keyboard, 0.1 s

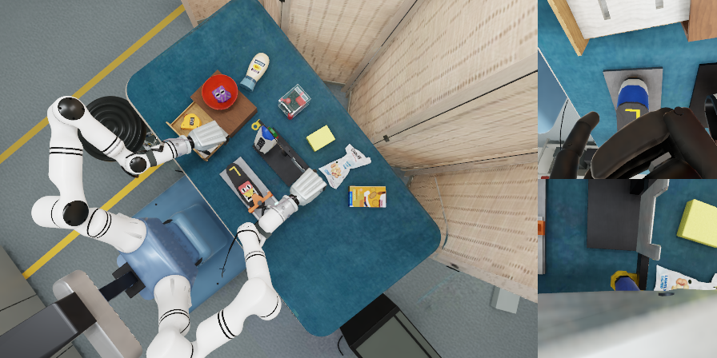R 134 1055 28, -1 97 24, 68 -16 71, 21, tips -30 86 132, -35 121 133, -30 80 72, -46 83 66, -64 89 60. L -201 1079 157, 22 86 -46, 84 7 54, 57, tips 35 65 138, 39 137 135, 32 81 71, 49 85 65, 65 90 57. Camera 1235, -1 100 4, 100 1 0

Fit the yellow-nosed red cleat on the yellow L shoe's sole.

R> f3 x21 L> z6
